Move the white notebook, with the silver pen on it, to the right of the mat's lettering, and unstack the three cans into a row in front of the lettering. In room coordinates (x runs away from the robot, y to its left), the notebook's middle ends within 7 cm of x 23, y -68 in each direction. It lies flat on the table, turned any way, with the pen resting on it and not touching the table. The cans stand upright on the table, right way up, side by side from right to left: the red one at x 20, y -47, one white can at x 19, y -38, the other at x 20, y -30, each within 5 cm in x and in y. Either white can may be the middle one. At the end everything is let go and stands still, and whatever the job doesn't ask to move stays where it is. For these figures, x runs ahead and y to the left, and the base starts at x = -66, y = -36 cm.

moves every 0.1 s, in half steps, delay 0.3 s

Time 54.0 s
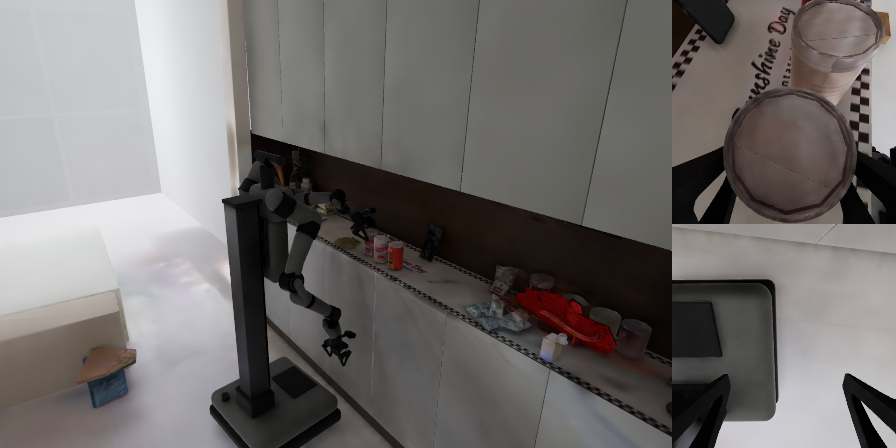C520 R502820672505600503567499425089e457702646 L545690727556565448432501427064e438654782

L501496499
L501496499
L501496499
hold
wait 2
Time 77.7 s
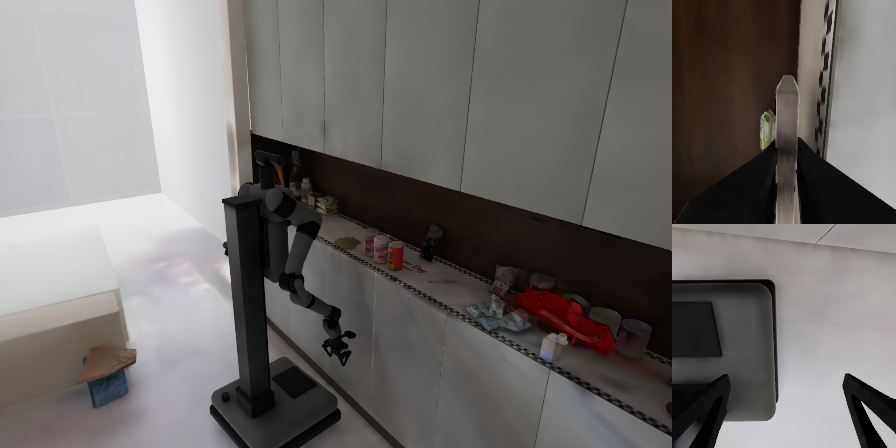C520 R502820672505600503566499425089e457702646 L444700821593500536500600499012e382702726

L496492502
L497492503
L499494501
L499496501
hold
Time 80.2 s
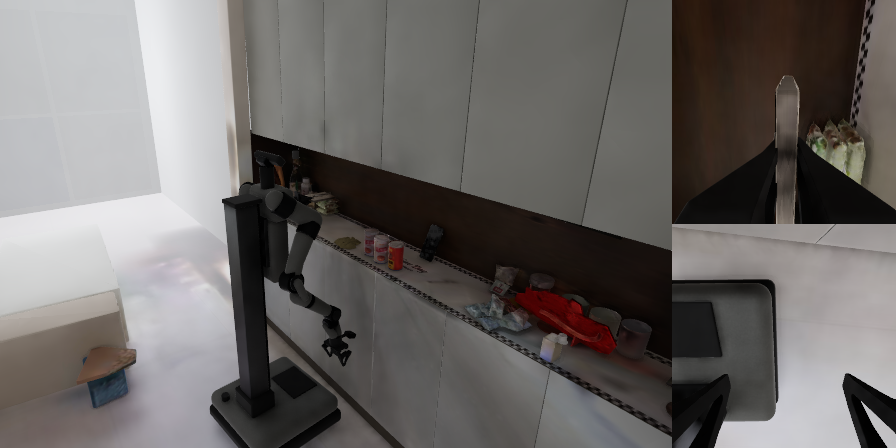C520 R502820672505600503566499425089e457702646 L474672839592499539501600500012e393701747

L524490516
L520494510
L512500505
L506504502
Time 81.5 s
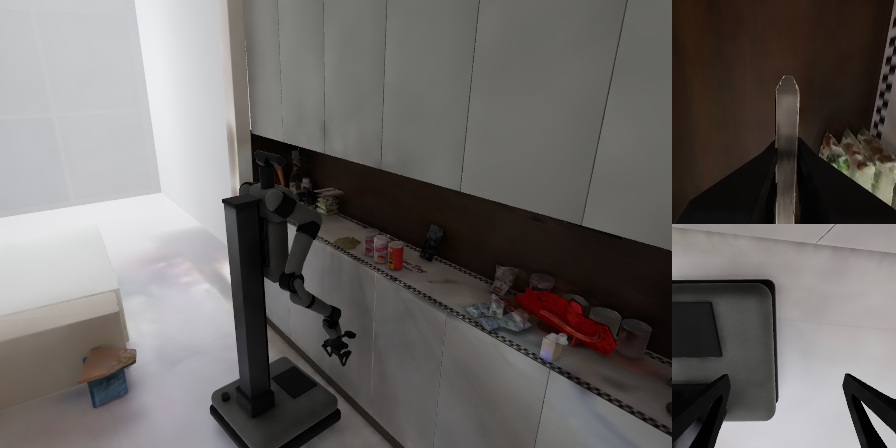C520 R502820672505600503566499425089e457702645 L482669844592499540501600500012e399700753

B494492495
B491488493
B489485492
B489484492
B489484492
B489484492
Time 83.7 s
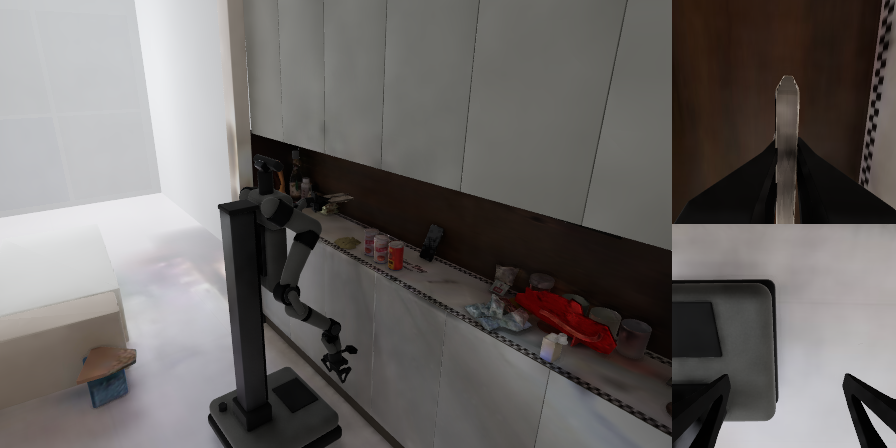C520 R501820643505600503560499420089e454702620 L496669816595499533501600500012e406700733

B489484491
B489484491
B489485491
B488485492
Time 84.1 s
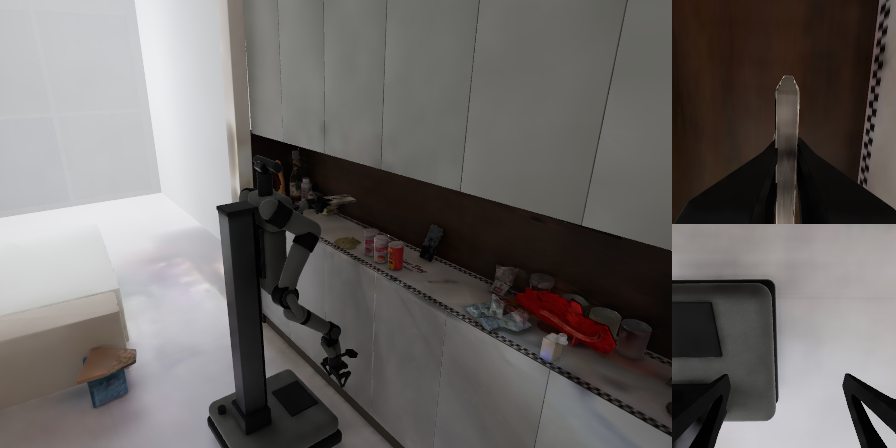C520 R501820637505600503559499419089e453702615 L499669810595499531501600500012e407700728

B488485491
B488484491
B489484492
B489484492
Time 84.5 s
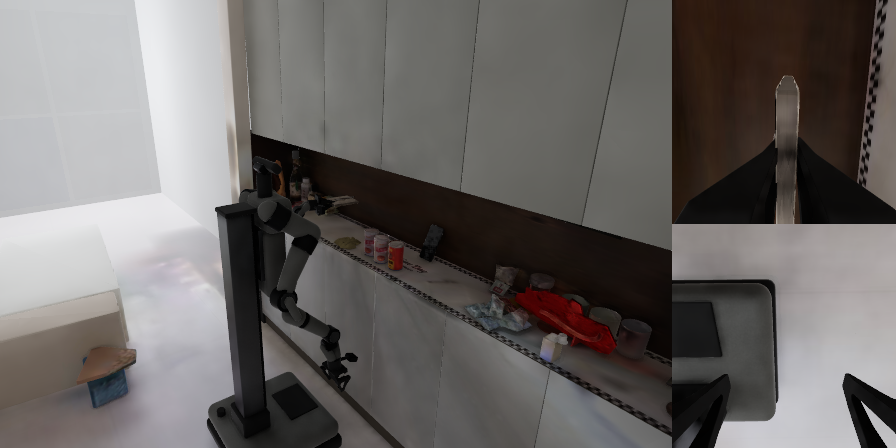C520 R500820631505600503557499418089e452702609 L501669803596499529501600500012e408700723

B489484492
B488484491
B488484491
B488485491
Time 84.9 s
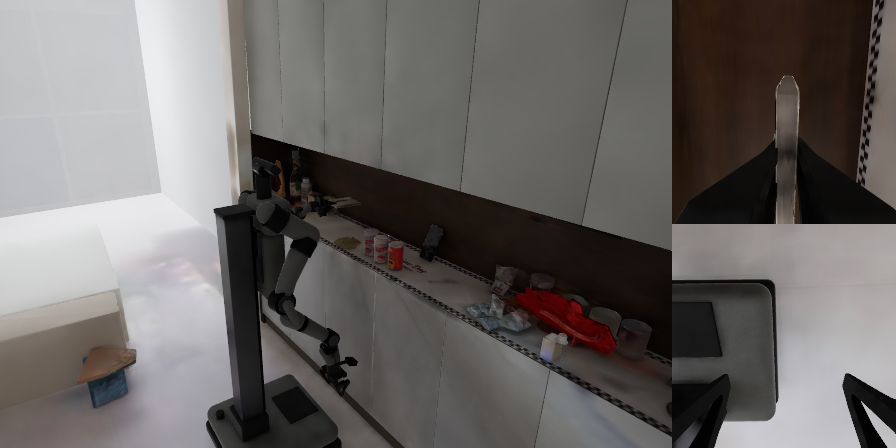C520 R500820624505600503556499417089e451702604 L504669797596499527501600500012e409700718

B488485491
B489485492
B489484492
B489484491
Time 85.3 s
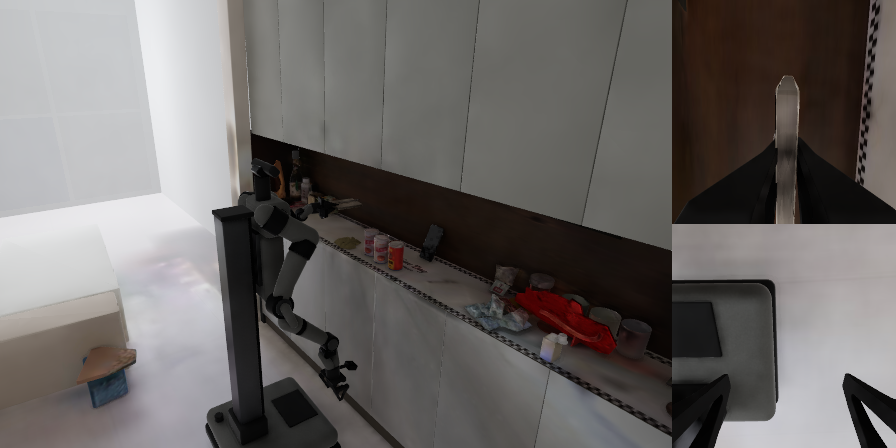C520 R499820618505600502554499416089e450702598 L506669790597499526501600500012e410700714

B488484491
B488484491
B488484492
B488484492
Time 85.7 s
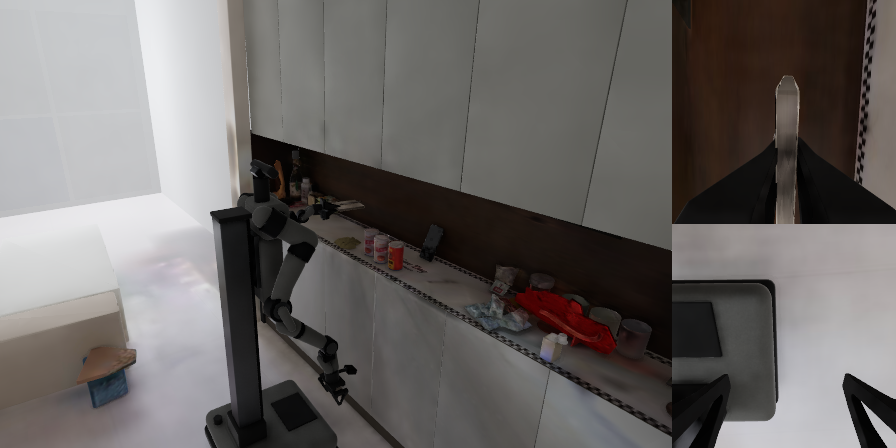C520 R498820611505600502552499415089e449702593 L509669784597499524501600500012e411700709

B489484492
B489484491
B489485491
B488485491
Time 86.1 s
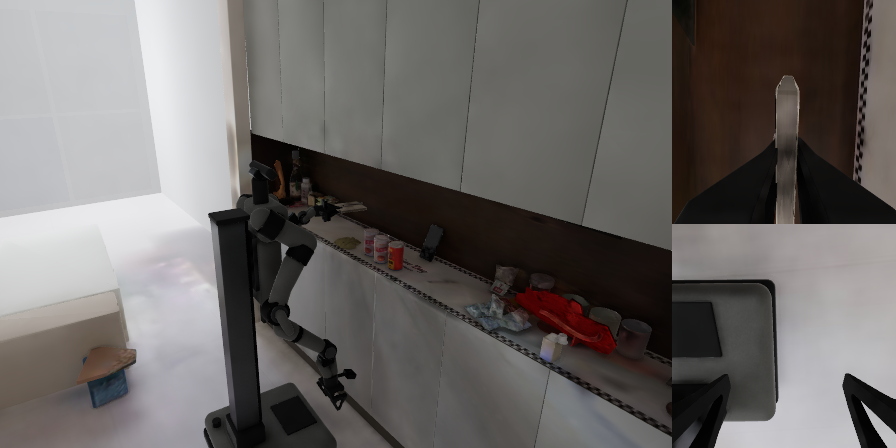C520 R497820605505600502551499414089e447702587 L511669777598499522501600500012e412700704

B488485491
B488484492
B488484492
B489484491
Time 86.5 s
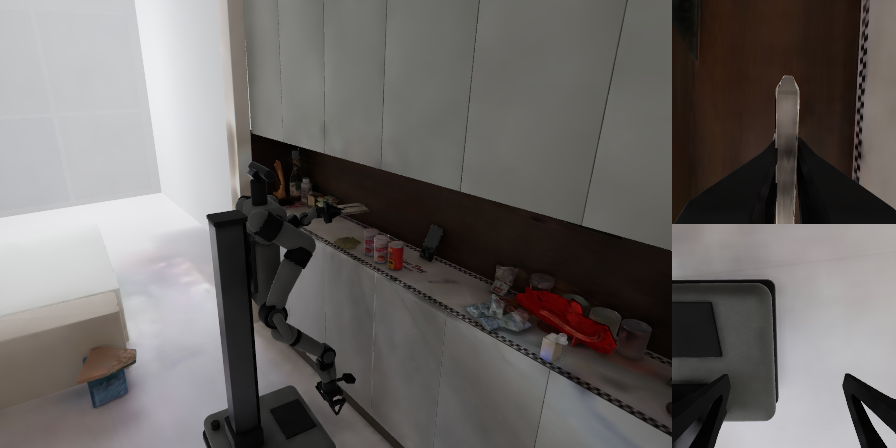C520 R496820599506600502549499413089e446702582 L513669771598499520501600500012e413700699

B489484491
B489484491
B489484492
B488484492
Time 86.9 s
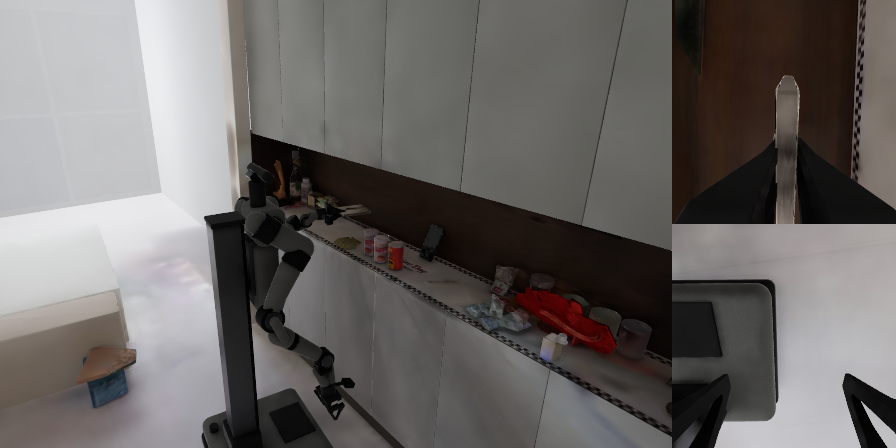C520 R495820592506600502548499412089e444702577 L515669764598499518501600500012e413700695

B488484491
B488484491
B488484491
B489485492
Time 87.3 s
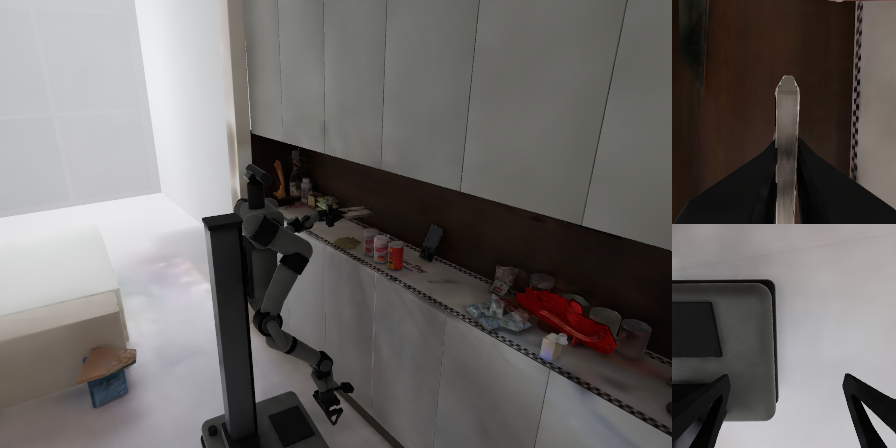C520 R493820586506600502546499411089e443702571 L517669757599499517501600500012e414700690

B489485492
B489485492
B489484491
B488484491
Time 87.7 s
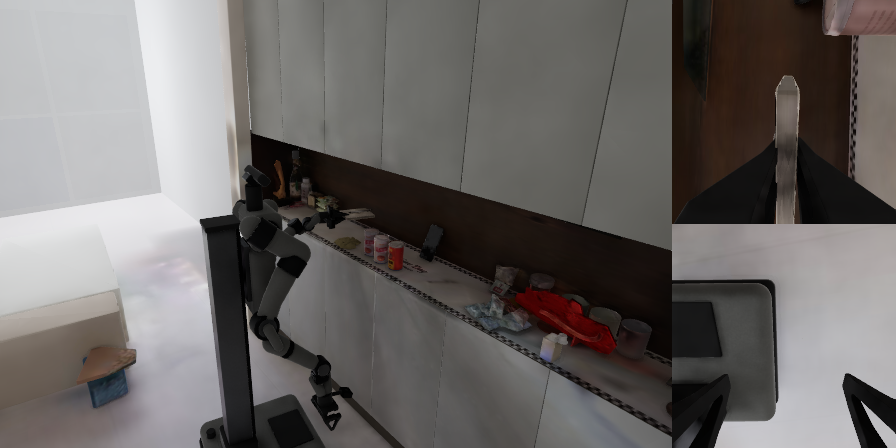C520 R492820580506600502544499410089e441702566 L518669750599499515501600500012e414700685

B488484491
B488484491
B489484492
B489484492
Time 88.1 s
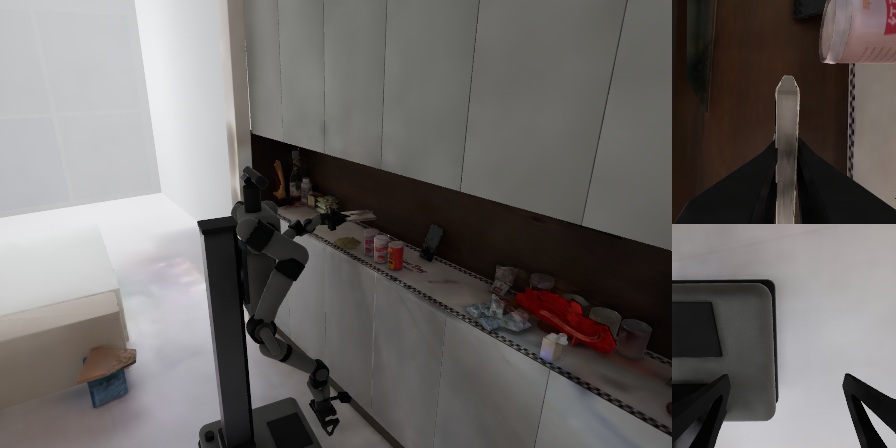C520 R490820574506600502543499410089e439702561 L520669744599499513501600500012e415700680

B489484492
B489484491
B488484491
B488484491
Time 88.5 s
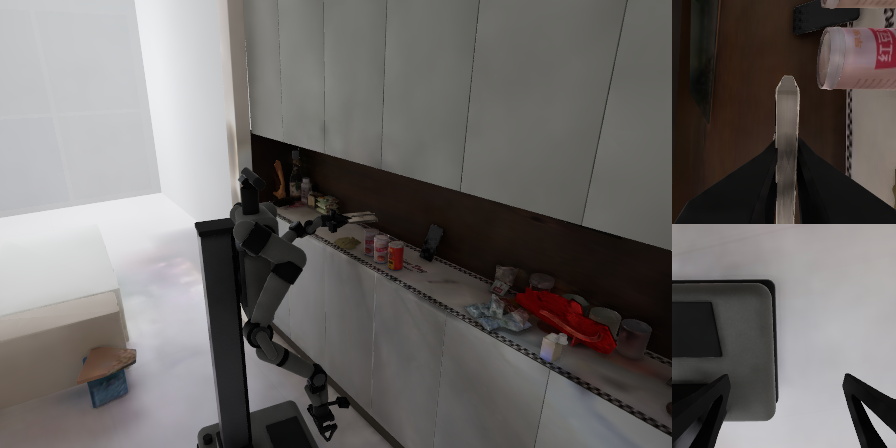C520 R488820567506600502541499409089e437702555 L521669737599499511501600500012e415700675

B488485492
B489485492
B489485492
B489484491
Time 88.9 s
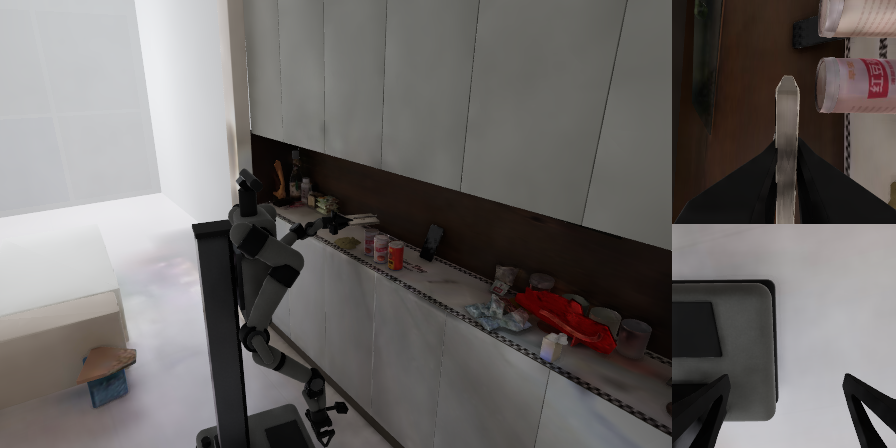C520 R487820561506600502539499408089e435702550 L522669730600499509501600500012e415700670

B489484491
B489484491
B489484492
B489484492
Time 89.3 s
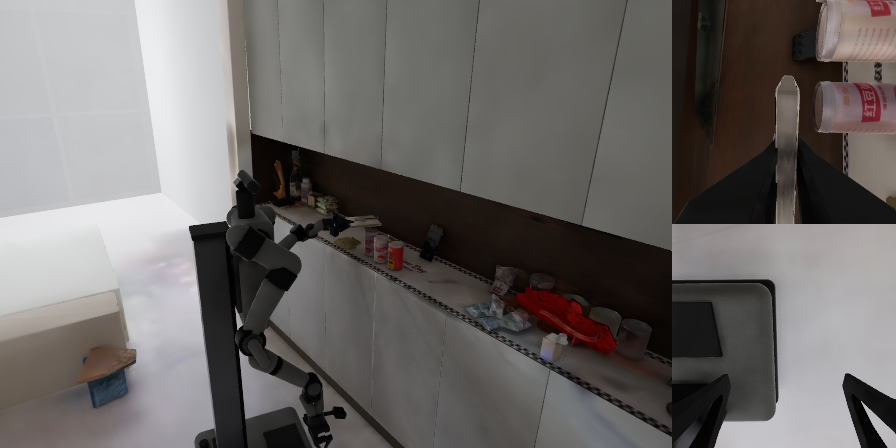C520 R485820555506600501538499407089e433702545 L524669723600499507501600500012e415700666

B488484491
B488484491
B491488494
B495492497
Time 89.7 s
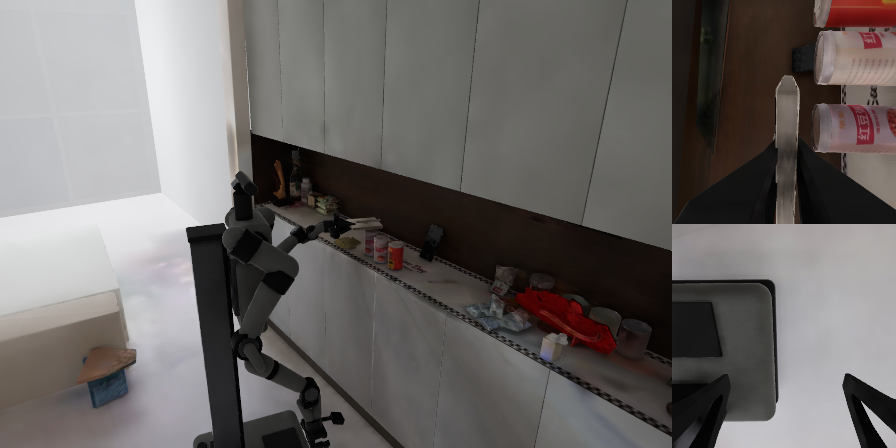C520 R483820549506600501536499407089e431702540 L525669717600499506501600500012e415700661

hold
hold
hold
hold
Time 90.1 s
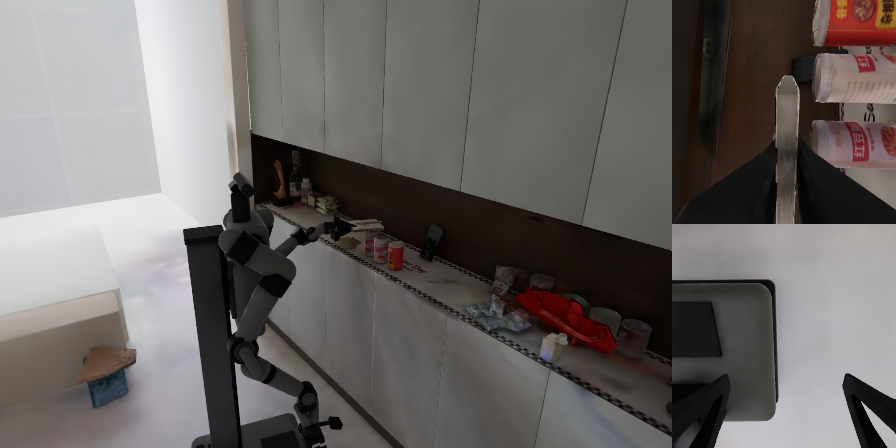C520 R481820545506600501535499406089e429702537 L525669712600499505501600500012e415700658

L503498497
L505498493
L513498483
L521498474
L527494461
L531494456
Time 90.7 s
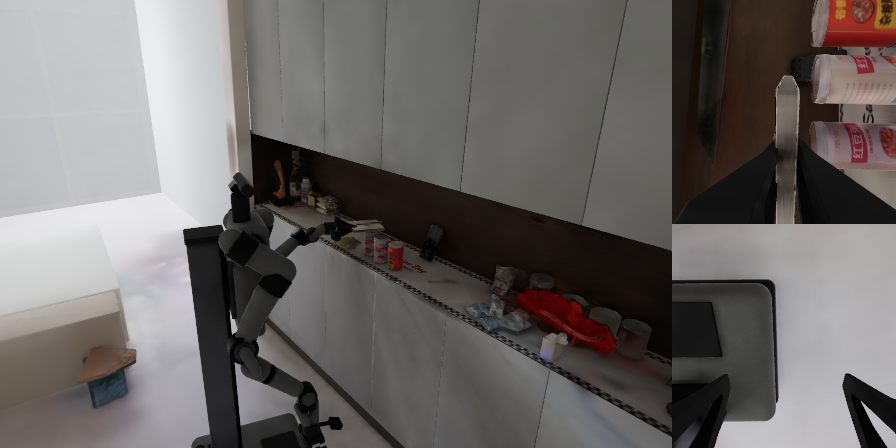C520 R481820545506600501535499406089e429702536 L526670712600500505500600499012e416700657

L540494444
L546494438500502500490
L551490432e519502484
L554488430
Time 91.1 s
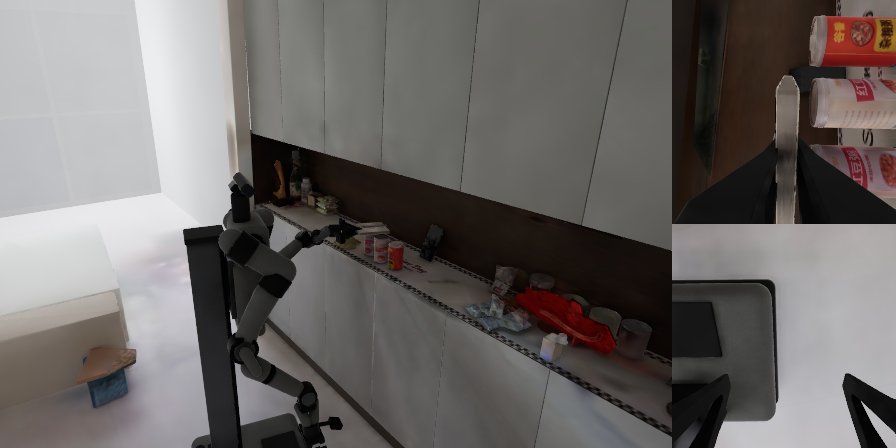C520 R481820545506600501535499406089e429702536 L533670703600501505499600500012e418701653

L555486427501504496490
L554482429500504494490
L554484430
L553488426
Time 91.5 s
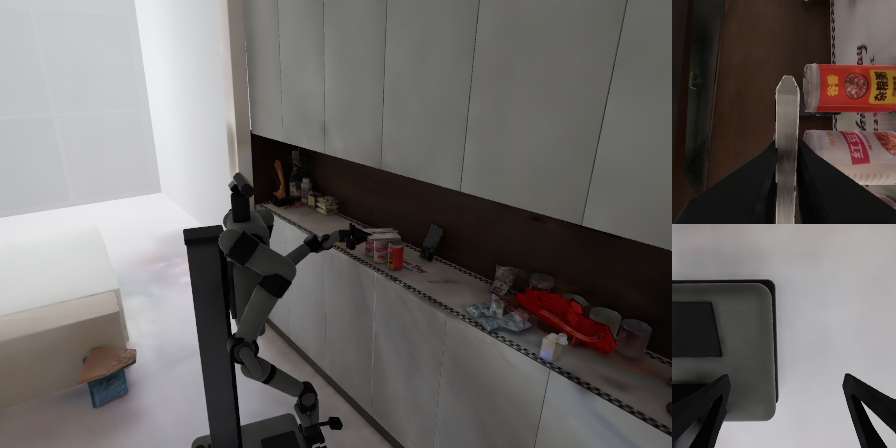C520 R481820545506600501535499406089e429702536 L544671688600502503498600500012e423702649

L549490425
L547488426e524492488
L546488423499502497490e523492489
L544490422
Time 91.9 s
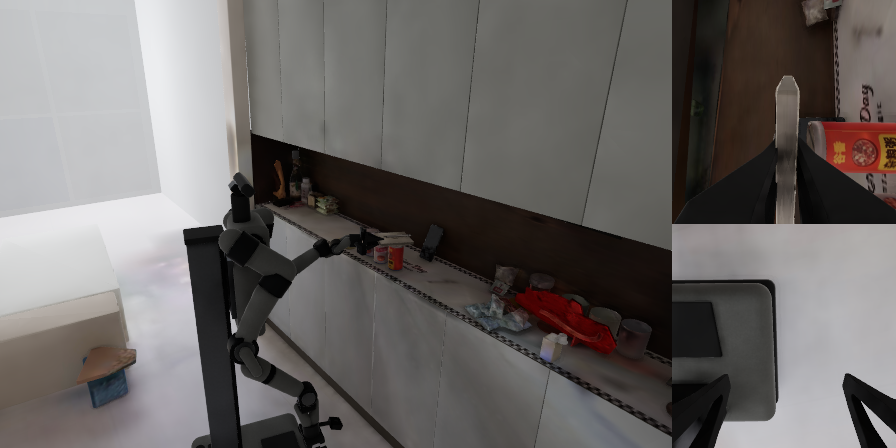C520 R481820545506600501535499406089e429702536 L555670673600501502499600500012e428701644

L542490422
L539490418
L534506425
L531522433
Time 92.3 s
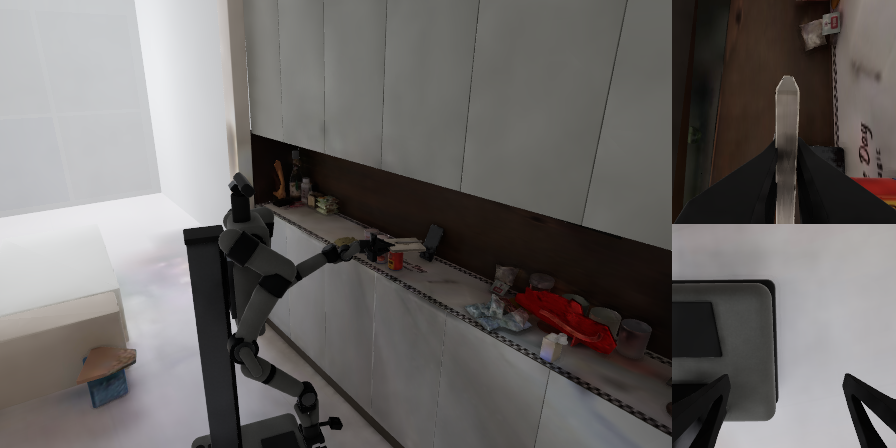C520 R481820545506600501535499406089e429702536 L564671657600502501498600499012e432700640

L520544452
L511556464e498498499
L502566484e491500507
L498572489
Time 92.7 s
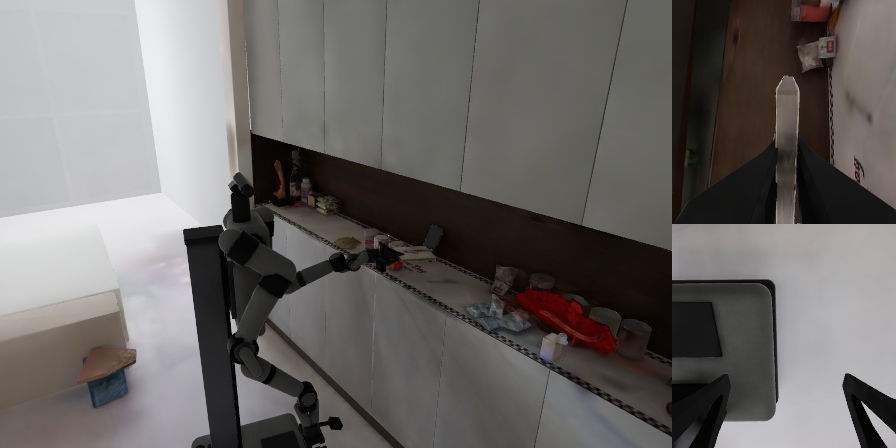C520 R481820545506600501535499406089e429702536 L570676643600501500499600500012e435700636

L495566496
L494558498
L495544502
L497534503
